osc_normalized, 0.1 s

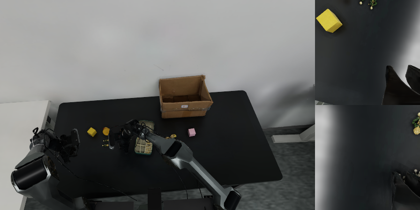R 329 171 25, -6 36 -93, 98 18 0, 13. L 269 389 117, 7 -20 -98, -94 -34 1, 22. Camera -80 -5 1050, 55 -4 -83, -5 -100 1

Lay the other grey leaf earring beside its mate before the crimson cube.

[-0.002, 0.004, -0.003, 0.000, 0.000, 0.000, 0.81, 0.000, 0.000, 0.000, 0.000, 0.000, 0.000, 0.57]
